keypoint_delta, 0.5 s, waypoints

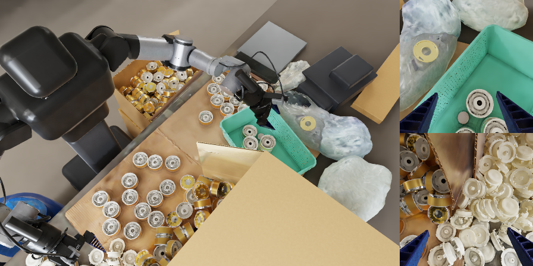R -354 1075 49, 70 61 -37, -45 -1 -89, 103. L 318 1074 607, 69 66 -28, -37 0 -93, 81. Camera 1288, 0 89 45, 100 0 0

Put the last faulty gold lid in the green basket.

done
